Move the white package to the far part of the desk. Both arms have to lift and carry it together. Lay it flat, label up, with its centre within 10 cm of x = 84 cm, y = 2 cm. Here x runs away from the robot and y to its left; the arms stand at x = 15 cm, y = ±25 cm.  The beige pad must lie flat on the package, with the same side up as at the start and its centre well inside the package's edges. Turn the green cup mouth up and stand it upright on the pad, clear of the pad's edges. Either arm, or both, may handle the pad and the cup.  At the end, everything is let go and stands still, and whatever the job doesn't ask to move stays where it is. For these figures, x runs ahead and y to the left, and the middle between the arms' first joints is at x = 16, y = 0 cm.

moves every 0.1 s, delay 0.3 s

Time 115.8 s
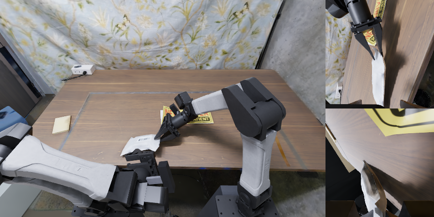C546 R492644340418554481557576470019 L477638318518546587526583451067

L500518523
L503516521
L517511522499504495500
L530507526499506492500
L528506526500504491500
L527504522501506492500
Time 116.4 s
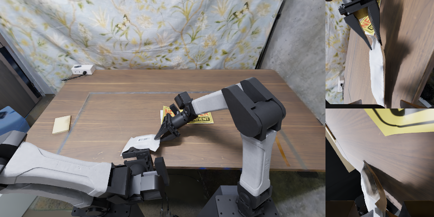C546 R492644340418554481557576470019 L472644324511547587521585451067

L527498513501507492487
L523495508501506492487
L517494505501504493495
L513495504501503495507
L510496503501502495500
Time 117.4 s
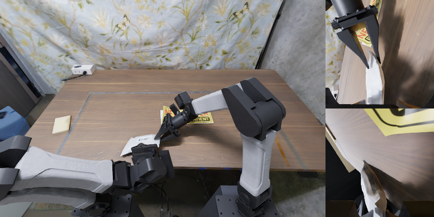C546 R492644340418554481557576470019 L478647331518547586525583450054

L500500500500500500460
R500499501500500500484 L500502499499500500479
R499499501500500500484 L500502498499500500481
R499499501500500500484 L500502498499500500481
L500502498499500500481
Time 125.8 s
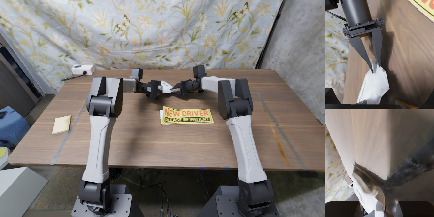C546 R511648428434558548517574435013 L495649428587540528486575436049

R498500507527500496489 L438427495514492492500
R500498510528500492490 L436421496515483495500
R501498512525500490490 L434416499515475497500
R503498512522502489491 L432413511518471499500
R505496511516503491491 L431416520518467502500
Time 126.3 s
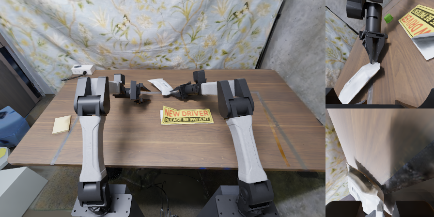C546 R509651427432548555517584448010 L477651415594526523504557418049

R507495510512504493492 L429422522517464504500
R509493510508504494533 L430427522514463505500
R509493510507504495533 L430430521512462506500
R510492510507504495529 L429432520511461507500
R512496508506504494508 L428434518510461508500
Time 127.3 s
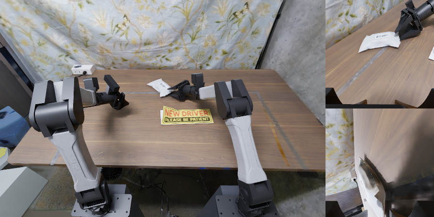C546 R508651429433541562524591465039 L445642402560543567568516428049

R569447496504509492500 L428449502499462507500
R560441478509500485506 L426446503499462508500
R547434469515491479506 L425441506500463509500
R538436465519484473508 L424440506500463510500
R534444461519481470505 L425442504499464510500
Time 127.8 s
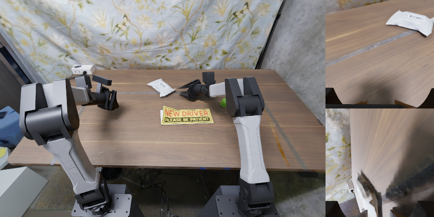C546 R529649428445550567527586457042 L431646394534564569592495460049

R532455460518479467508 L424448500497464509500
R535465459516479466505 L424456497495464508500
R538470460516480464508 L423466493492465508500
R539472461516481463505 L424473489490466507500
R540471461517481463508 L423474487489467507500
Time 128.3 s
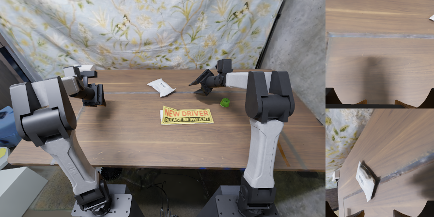C546 R541634414449558564562576480055 L415639390509579561599487503049

R541469463518481463505 L422473486490467507500
R543468462518481463508 L419473484490468508496
R545468462518481463505 L417475481490469508500
R544468463517483465507 L418480480492473508500
R544469464516484468500 L420484479494477509500
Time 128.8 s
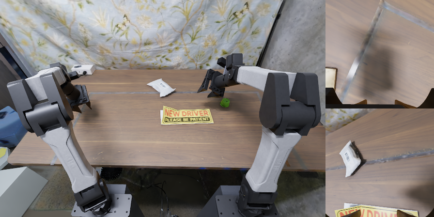C546 R554630397460570560589545507065 L397642382495594534588488546048

R539471470514487474505 L430489482499486511500
R535473474513490479500 L438492489504494513500
R524477487511493486500 L450485499508499514500
R515480495509496491500 L456479508510502516500
R509481503508497495500 L460477512511503516500
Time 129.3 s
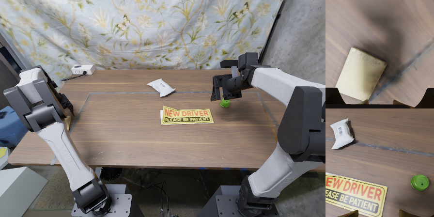C546 R567625381473574561595512528074 L380647371495599510570496571044

R507481504508499497500 L461476513511504516500
R506481505508500498500 L460476513511504517500
R506480505508500498500 L460476513511504517500
R505482505508500498500 L462476514512503516500
R503484505507500499500 L465477517512503515500
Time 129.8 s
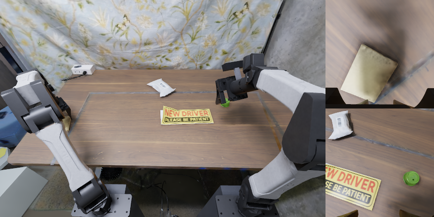C546 R570625379475575561594505533074 L379648369495599509569497572044

R502490505505500499500 L471477519512503513500
R501495506 L480479521512503511500
R500498506 L487483518510502508500
R500498505 L493490513507501505500
R500499504 L497498508504500502500
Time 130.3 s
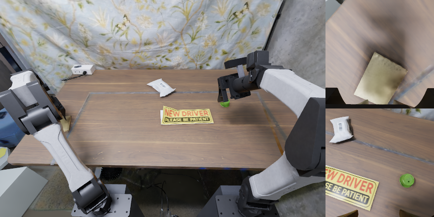C546 R571621379476572565594502533074 L371645370486598513571500570044

R500500503 L500504504
L502506501
L504506499
L504506498
L504506498
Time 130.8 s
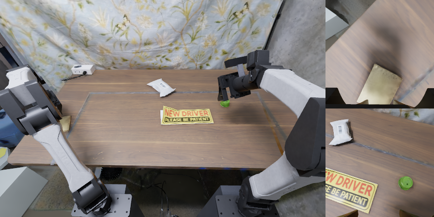C546 R571620380476571567594501533074 L368641373480596521572500570044

L504506498
L504506498
L503506498
L503504498
L502503499
L502503499
L501502499
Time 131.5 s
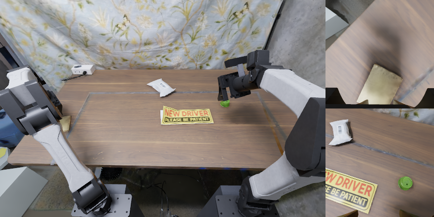C546 R571620380476571567594501533074 L368642373481596520572500570044

L501502500
L501502500
L501502500
L501502499
L501502499
L501502500
L501502500
L501502499
L501502499
L500517501499495500500
L500532503499489500500
L499532503499489500500
L496530505500492502500
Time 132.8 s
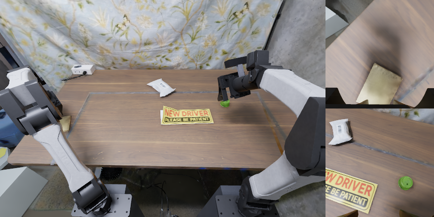C546 R571620380476571566594501533074 L369642373481596520571499570044

L492525507501496504500
L491520508502498505500
L490517507502499505500
L491512506501499505500
L492508506501499505500
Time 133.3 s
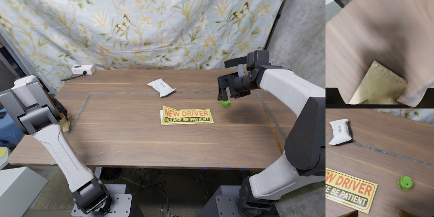C546 R571620380476571566594501533074 L371653372484597516565498576044

L492508497501500505500
L493508488501500505500
L493508474501500505500
L495508462499500503500
L496509449497500501500
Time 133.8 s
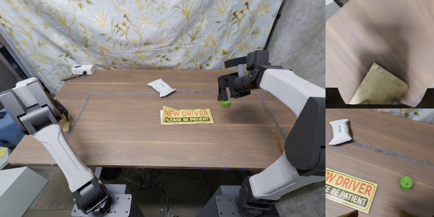C546 R571620380476571566594501533074 L371654372482597518564497577044

L496510442495500500500
L498510454495501499500
L500510455495502499500
L502510453495503499500
L503509459495503499500
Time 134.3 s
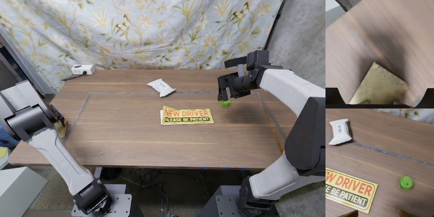C546 R571620380476571566594501533074 L369654359478595521563497578044

L504510452494502498500
L504510450494502498500
L506509457494502498500
L506510452494502497500
L507510450494502497500
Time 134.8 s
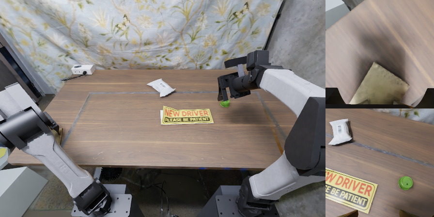C546 R571620380476571566594501533074 L369654349477595523564497577044

L508509446494502498500
L508510445494502497500
L508510453494502497500
L509510460494503497500
L509506471495503498500
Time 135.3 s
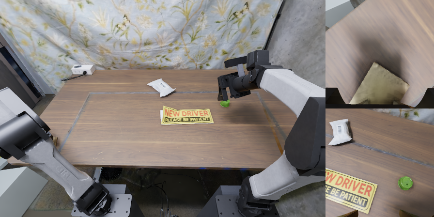C546 R571620381476571566594501533074 L368654334477595523563497577044

L508501479496503499500
L506493485497502502500
L503485489499501504500
L501475491501501507500
L497465493503501510500
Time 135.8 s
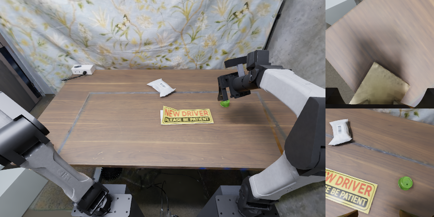C546 R571620381476571566594501533074 L369654328477595522565498576044

L499468489508496508500
L502476483513491504500
L506487480517487498500
L505492485520486497500
L502490494523486498500
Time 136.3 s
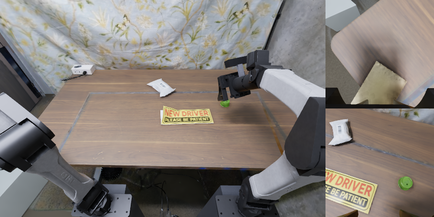C546 R571620381476571566594501533074 L370647325472592527562497578044

L500487499524486500500
L497485500525486501500
L496485500525485501500
L496486499524485501500
L496486500524485501500
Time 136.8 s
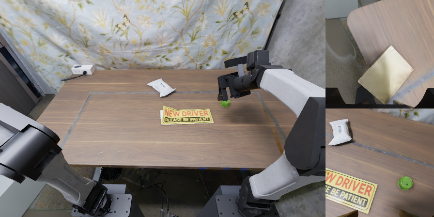C546 R571620381476571566594501533074 L374649317475588541542472586044

L495485500524486502500
L494485499524486502500
L494485498524485502500
L494485497523485502500
L494486497523485502500
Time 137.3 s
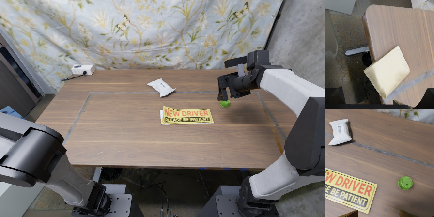C546 R571620381476571566594501533074 L377649314471577557519447582044

L493486497522485503500
L493487496522485503500
L492487495522485503500
L491488494522485503500
L491489493521485503500
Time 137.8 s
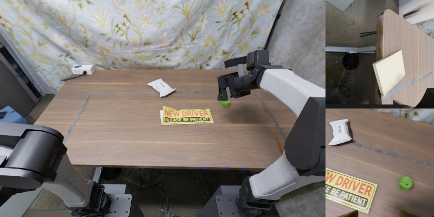C546 R571620381476571566594501533074 L379650311463563568496426567044

L492494493521486502496
L492498494520487501500
L491497496515490503500
L489495497510493505500
L487494498507494508500
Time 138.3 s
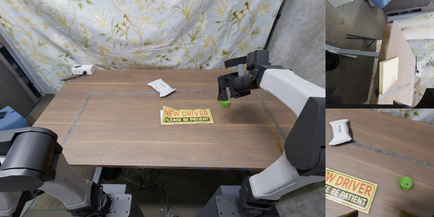C546 R571620380476571566594501533074 L380652308451547573478412542037

L488497497505494507500
L491501497505494505500
L490501497505494505500
L490498496503496506500
L491494496501497507500
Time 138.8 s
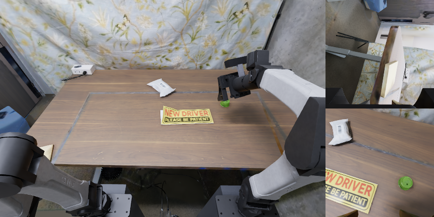C546 R571620380476571566594501533074 L380654309446540574473408529039

L491491496500498507500
L493492497499499506500
L495494497499499505500
L495495497499499505500
L496495498499499505500
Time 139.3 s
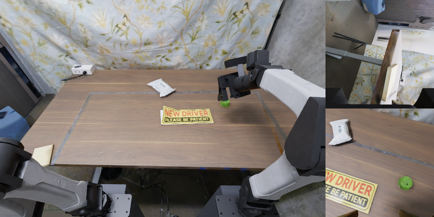C546 R571620380476571566594501533074 L378655309443537573472407525039

L497496499499500504500
L499498499
L499498500
hold
hold
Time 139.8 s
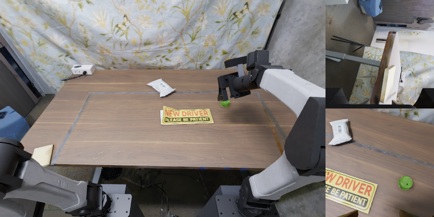C546 R571620380476571566594501533074 L377654308441535573475406526039

hold
L487501509
L476503517
L475504516
L472507517
L471508517499495499500
L473510518499496498500
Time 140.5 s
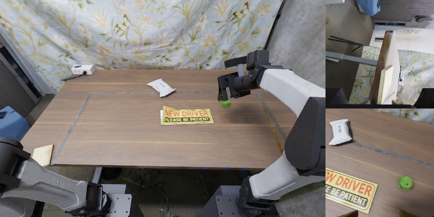C546 R571620380476571566594501533074 L375653312443534575478406526039

L476509516499496498500
L480506507499495499477
L486506502499495499477
L490507500499496498487
L492508500499497497507
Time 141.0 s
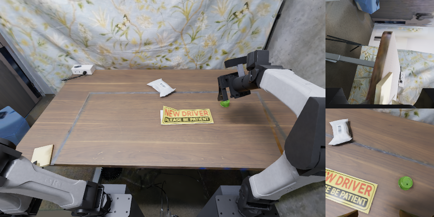C546 R571620380476571566594501533074 L368654318443534575479406526029

L493509501499497497500
L493509501499497497500
L495507501499498498500
L496500500499499499492
L497494500499499500492
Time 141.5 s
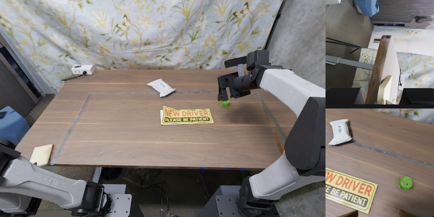C546 R571620380476571566594501533074 L367655318441534573477406526016

L499488500500500500490
L502482500500500499491
L500472503500500498492
L499467506500500497493
L501462518500500495495
